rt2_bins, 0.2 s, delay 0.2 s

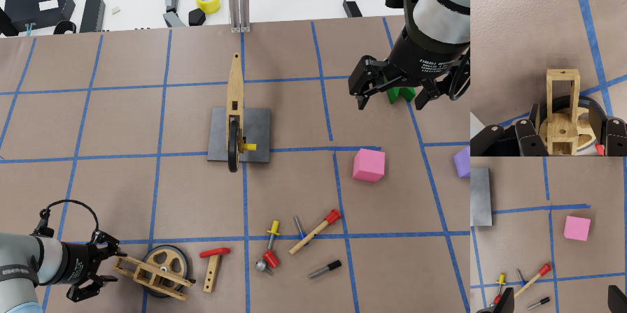R 463 -249 350, 0 -1 -100, -7 -100 1, 88. L 246 287 73, 4 -32 -95, 93 -34 15, 52. Camera 179 -17 801, 41 4 -91, -2 -100 -6

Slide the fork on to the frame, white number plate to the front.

0 128 128 128 128 128 128 0 128 126 122 128 128 128 105
